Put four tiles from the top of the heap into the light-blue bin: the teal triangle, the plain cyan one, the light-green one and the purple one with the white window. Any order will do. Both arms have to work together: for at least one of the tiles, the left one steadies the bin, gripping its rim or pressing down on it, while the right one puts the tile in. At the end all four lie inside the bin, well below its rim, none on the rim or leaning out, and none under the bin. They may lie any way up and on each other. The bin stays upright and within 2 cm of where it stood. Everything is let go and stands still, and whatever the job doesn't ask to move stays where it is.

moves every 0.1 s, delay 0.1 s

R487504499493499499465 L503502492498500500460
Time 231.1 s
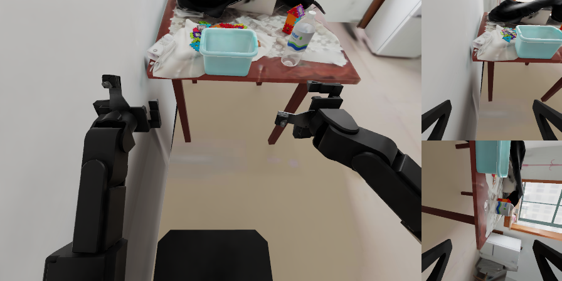C561 R566598339499537593500407537100e621583241 L453598338503538593600497497099e440609222

R475505500487499499465 L505501486497500501460
R460496504487497501479 L509502476497501501465
R457494505487497502500 L514502471496501500486
R474494505494498502500 L511500481
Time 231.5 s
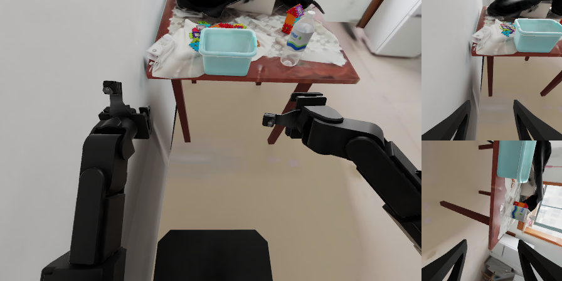C561 R557602337500556583497418556063e615586249 L455600332503543590600499497051e440609217

R475498505492498501500 L513498481498501500500
R474507501485499498500 L513500473496501501500
R475498508492499502500 L513500477
R474499507491499502500 L513501476497500499500
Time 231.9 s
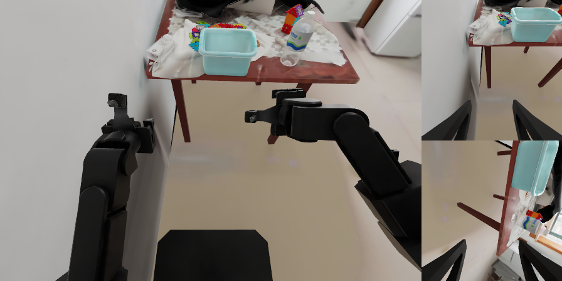C561 R545603337498569573494427569064e605590258 L458602322504548588600499496050e442608209

R475507501485500499500 L513501472495500500500
R477501508492500501500 L513499479497501499500e502496484
R474501506491499501500 L512500477497501500500e500495482
R476508501485500498500 L513501472496502501500
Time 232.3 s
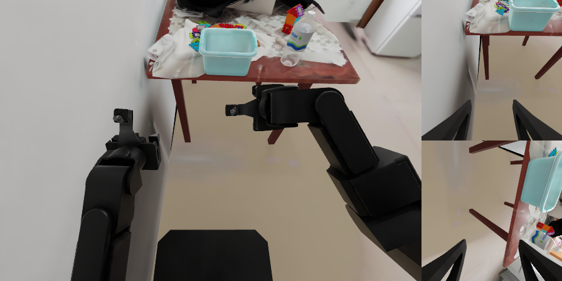C561 R536605336497580561493439579064e595591267 L462604313504553584600498496050e445607201

R476504506490500500500 L510500477
R474503505490498500500e515454549 L510502477496501501500
R475507501485498498500 L512500473496500501500
R497504510493499491500 L513498479
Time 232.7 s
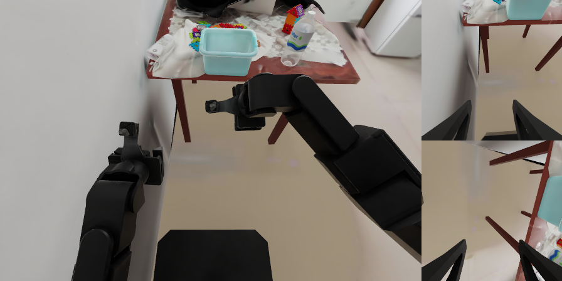C561 R522607335493590543492456590064e592584279 L466605304504558581600501494050e445604194

R487506506490500496500e494463535 L512502475496500499500e499492482
R473513496483499498500e482462538 L512501473495501500500e496491481
R485504507492498495500 L513499479497503500500
R484500510493500497500 L507502479497501502500
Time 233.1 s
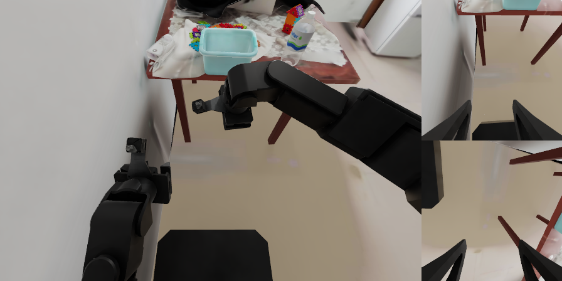C561 R516610335497596527487473595064e590568295 L471607294506564577600498494050e447601186

R480506501488500498500e477480521 L508500480497501501500
R476507502489500498500e474476523 L511500477496501499500e496491484
R490497510497501497500 L507499486e494495492
R493500506496501499500 L507498491500502500500
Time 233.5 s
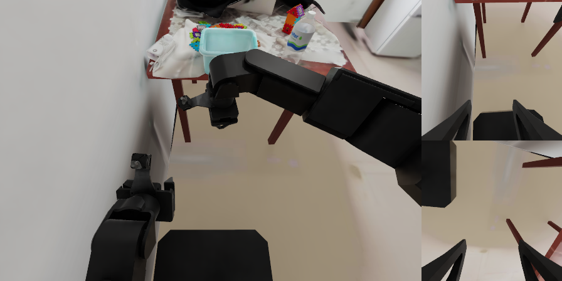C561 R508612335499599514485486598064e582561303 L473608286505568573600499494050e447598179

R491504501493500500500e488481512 L503499490499501502500
R488503502494501499500e485476515 L503501487
R494497508498500497500 L504499490499501500500
R493498505497501499500 L503499492e492497498
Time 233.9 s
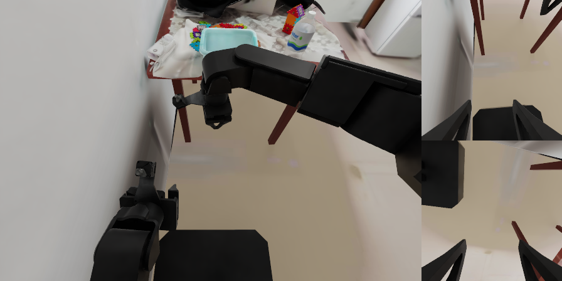C561 R504613334499600506484494599064e578555307 L475609282506570572600499493050e447596177

R493502502497501499500e489482509 L503498494500500500500e492498500
R492501502497500499500e488477511 L503499493499502501500
R496497506499500497500 L502499492
R495498505 L501498494
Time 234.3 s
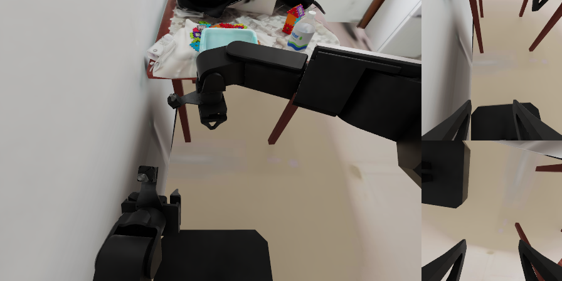C561 R502614334500600501484499599064e574549310 L476609279506571571600498493050e446595175

R497500502e495487505 L501498497
R499500502e497487505 L499498500
R503496506 L499497500
R501496504 L499497500
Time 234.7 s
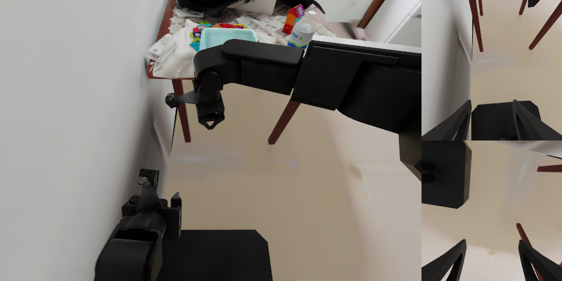C561 R501614334501600499484501599064e572546311 L477609278506571570600499492050e446594174

R500497504 L499497500
R500497504 L499498500
R500497504 L499498500
R500497504
R500497504
R500497503
R500498502
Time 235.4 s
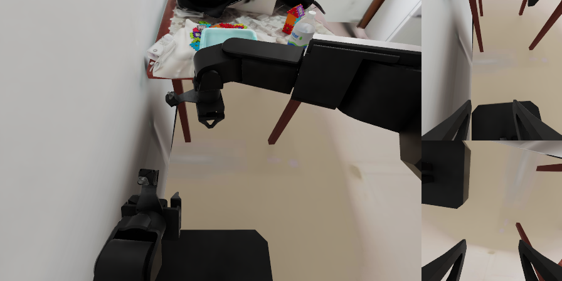C561 R501614335501600500484500599064e572546312 L477609278506571570600499492050e445594174

hold
B505499501
B510499501
B515499500
B519498500
B521498500
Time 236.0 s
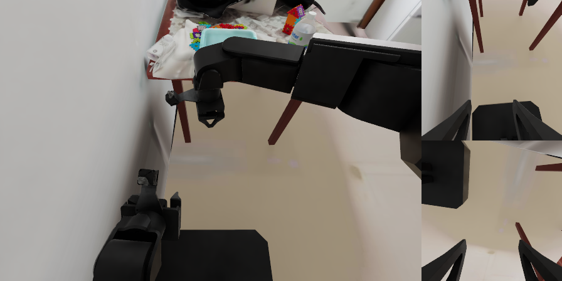C560 R497615340501600500484500599064e568547317 L473610283506571570600499493050e443596179

B521497500
B521497500
B521497500
B521497500
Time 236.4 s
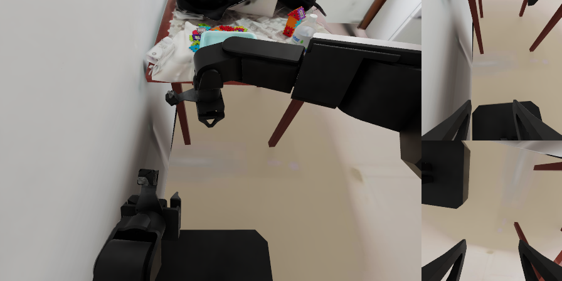C560 R499613333501600500484500599064e570545310 L476609275505571570600499493050e445594171

B521497500
B521497500
B521497500
B521497500
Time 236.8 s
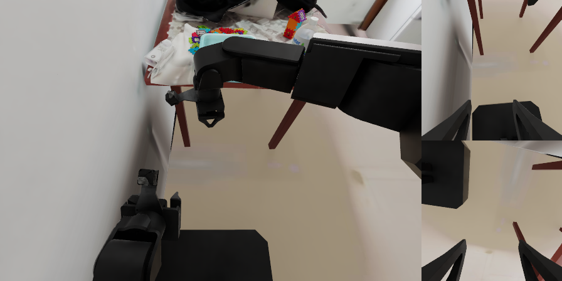C561 R501615334501600500485500599064e571547311 L476610278506571570600499492050e444596174

B521497500
B521497500
B521497500
B521497500
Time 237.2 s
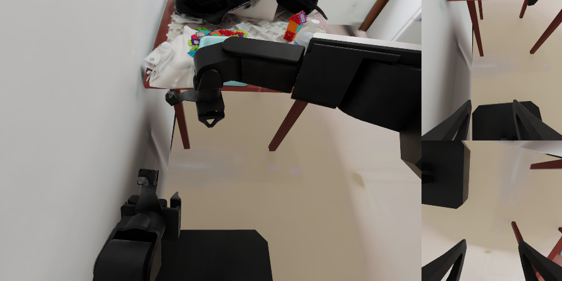C560 R500612334501600500484500599064e571545311 L476608277506571570600499493050e445593173

B521497500
B520497500
B520497500
B520497500
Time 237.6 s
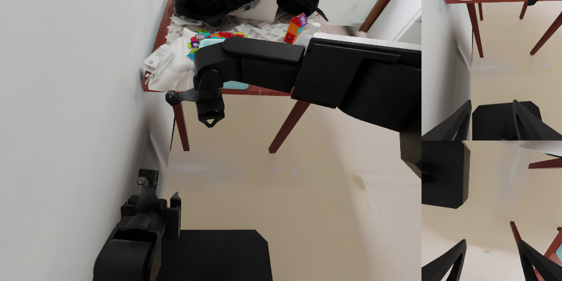C560 R500613337501600500484500599064e571545314 L476608280506571570600499493050e445594176

B521497500
B521497500
B521497500
B521497500
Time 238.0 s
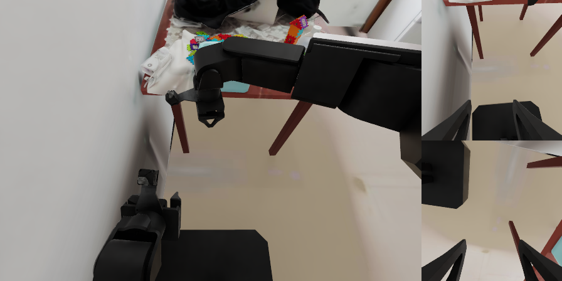C560 R500614334501600500484500599064e571546311 L476609277506571570600499492050e445594173

B521497500
B521497500
B521497500
B521497500
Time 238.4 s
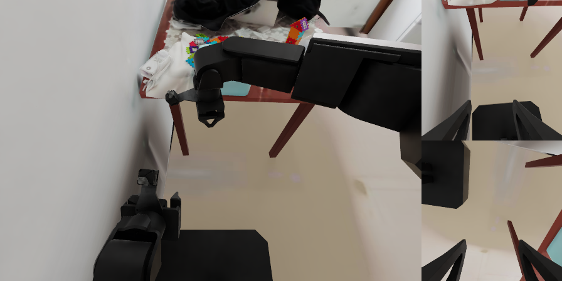C559 R499608338501600500485500599064e570541314 L474604281507571570600499491050e442589177

B521497500
B521497500
B521497500
B521497500
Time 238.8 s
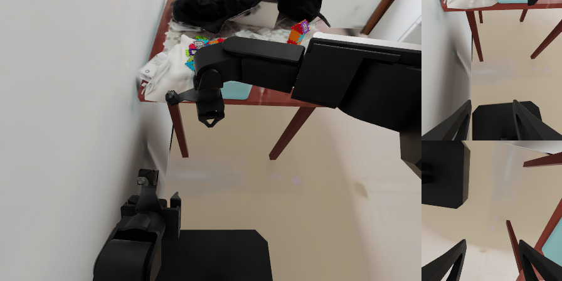C560 R499612335501600500485500599064e570544311 L475608278506571570600499492050e443593174

B521497500
B520497500
B520497500
B520497500
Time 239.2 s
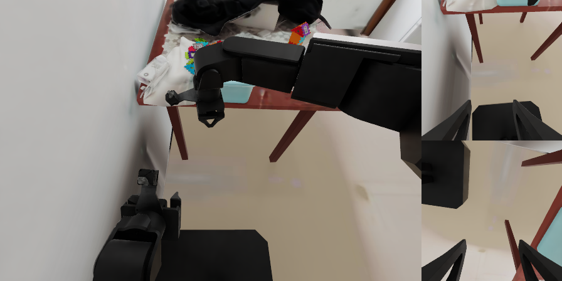C560 R500617337501600500485500599064e571549313 L475613280507571570600499491050e443598176

B521497500
B521497500
B521497500
B521497500
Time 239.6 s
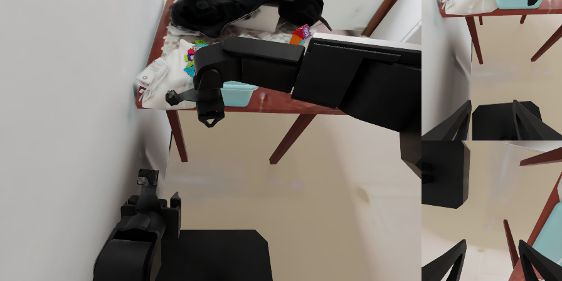C560 R496614335501600500484500599064e567546312 L472609277506571570600499493050e442595173

B521497500
B521497500
B521497500
B521497500
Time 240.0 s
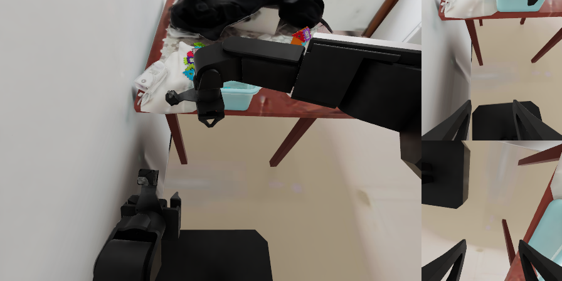C561 R498613333501600500486500599064e569545309 L473609276507571570600499491050e440594173

B521497500
B521497500
B521497500
B521497500
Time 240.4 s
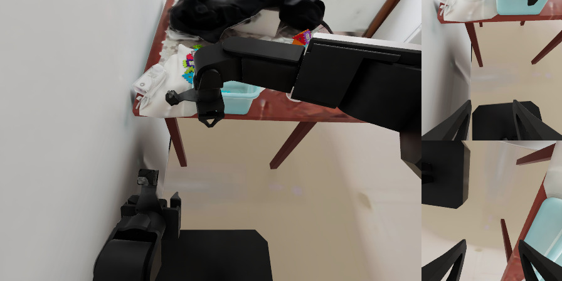C560 R500615336501600500484500599064e572548313 L477611278506571570600499493050e446596174

B521497500
B520497500
B520497500
B520497500
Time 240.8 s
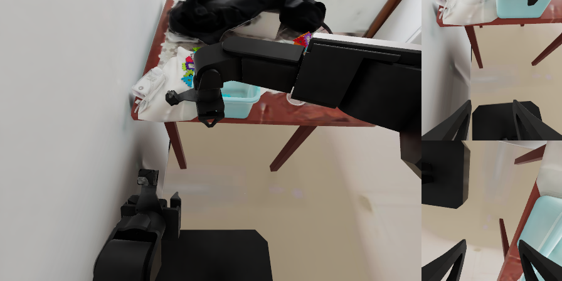C560 R506614335501600500484500599064e577546312 L482610278506571570600499492050e450595174

B521497500
B521497500
B521497500
B521497500
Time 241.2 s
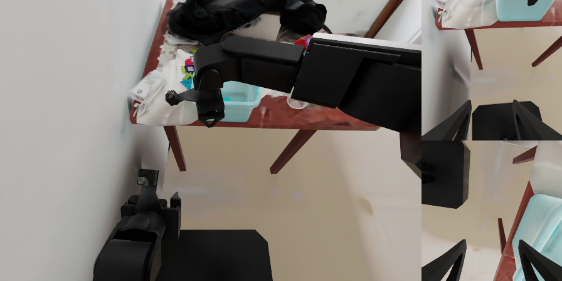C561 R502615332501600500484500599064e573547309 L478610275506571570600499492050e447596171

B521497500
B521497500
B521497500
B521497500
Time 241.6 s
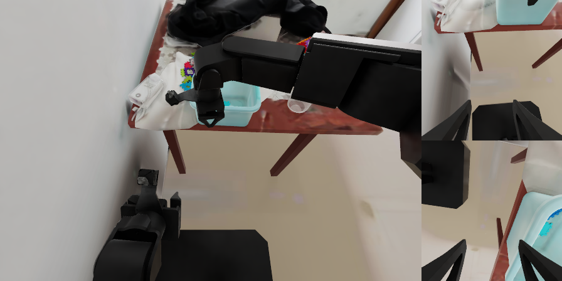C560 R499615334501600500485500599064e570547311 L475611277506571570600499492050e443596173

B521497500
B521497500
B521497500
B521497500
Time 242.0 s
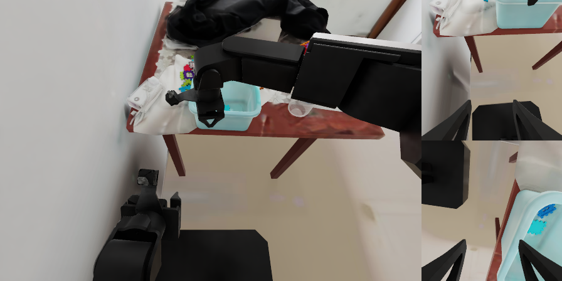C559 R502610335501600500485500599064e573542312 L478605278506571570600499492050e446591174

B521497500
B520497500
B520497500
B520497500
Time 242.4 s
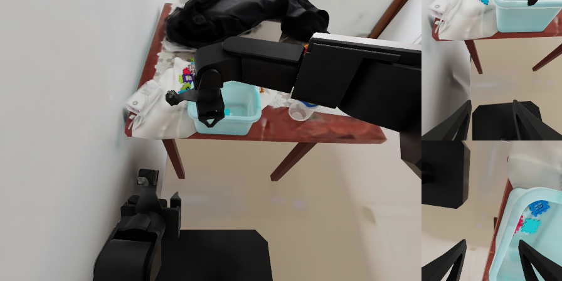C560 R500612333501600500485500599064e571544310 L476607276506571570600499492050e444593173

B521497500
B521497500
B521497500
B521497500
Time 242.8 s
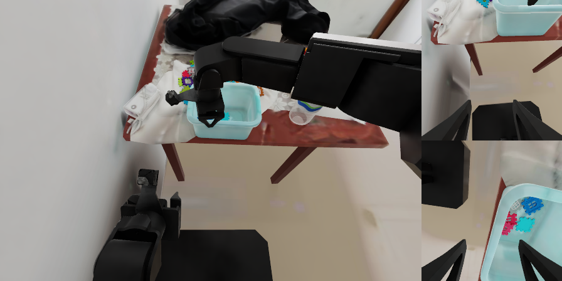C561 R502613336501600500485500599064e573545312 L477609279506571570600499492050e446594175

B521497500
B521498500
B521498500
B521497500
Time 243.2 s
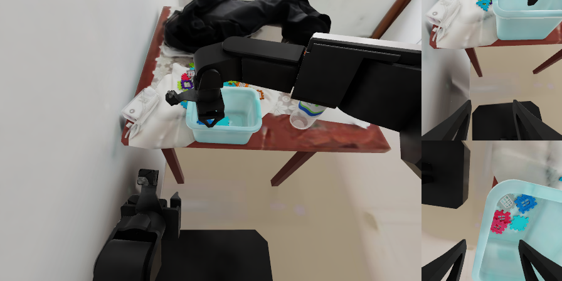C560 R498614334501600500485500599064e569546310 L474609277506571570600499492050e443595173

B521497500
B521497500
B521497500
B521497500
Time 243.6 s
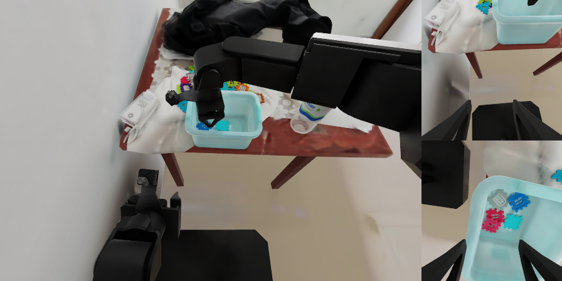C561 R504617336501600500485500599064e574549312 L479612279507571570600499491050e446598175

B521497500
B521497500
B520497500
B520497500
